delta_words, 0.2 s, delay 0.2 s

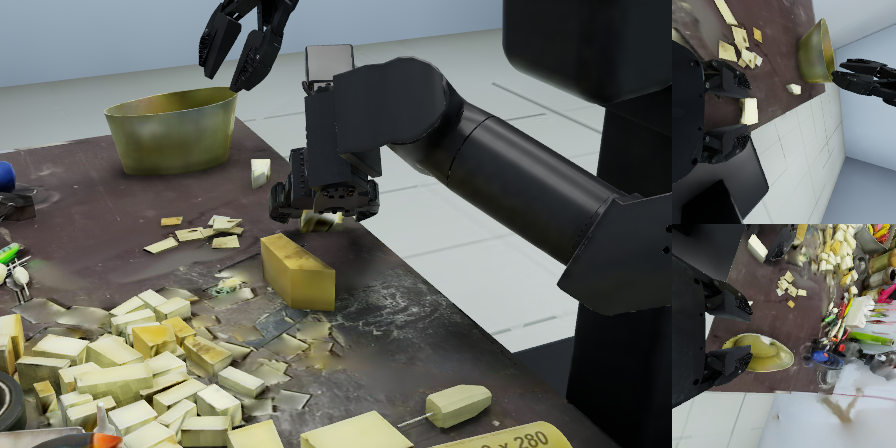R -150 339 1167, -44 86 -27, -68 -12 73, 45. L -17 445 968, -7 64 76, 100 1 9, 48. Camera 468, 0 43 90, 100 0 0

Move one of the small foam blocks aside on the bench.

R away 1 tipaway 0 close 1 L up 9 away 1 tipaway 0 close 18
